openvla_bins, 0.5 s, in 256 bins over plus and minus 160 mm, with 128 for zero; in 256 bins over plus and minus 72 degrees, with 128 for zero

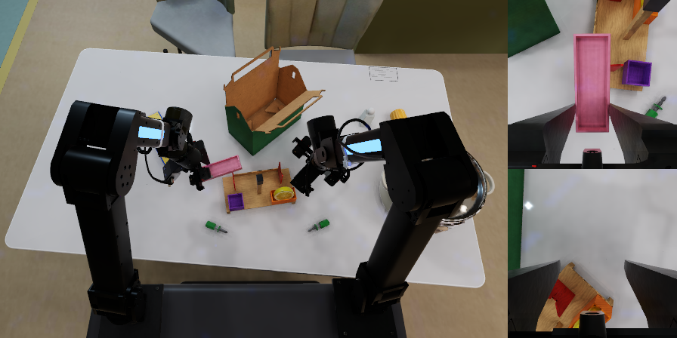R 176 -18 871, 3 7 100, 75 66 -7, 69. L -127 1 864, 37 32 87, 26 86 -43, 43. Camera 912, 0 -40 -92

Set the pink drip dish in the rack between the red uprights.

173 92 145 125 136 186 191 196 130 119 129 119 143 0
